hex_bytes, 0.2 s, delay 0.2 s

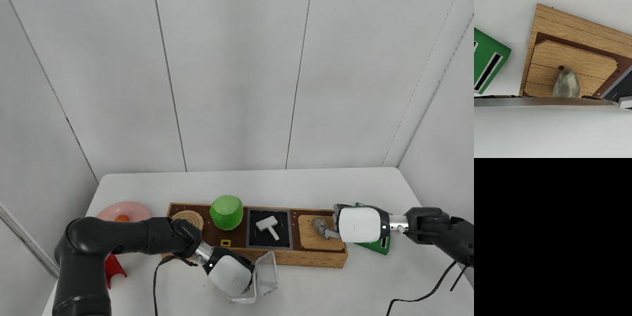R 271 697 473, -13 89 43, -97 -2 -24, 63, tips -63 111 176, -56 196 166, -41 122 106, -58 127 97, -85 124 93. L 6 801 382, 36 78 52, 66 18 -73, 9, tips -6 138 181, -6 166 177, 5 124 115, 24 129 113, 45 130 116. Camera 834, -1 68 74, 100 1 0

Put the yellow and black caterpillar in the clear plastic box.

8017F78067FE7FC80F469800800800800800800800800800800800800800800800800800800800800800FFF800800800800800800800800800800800800800800800
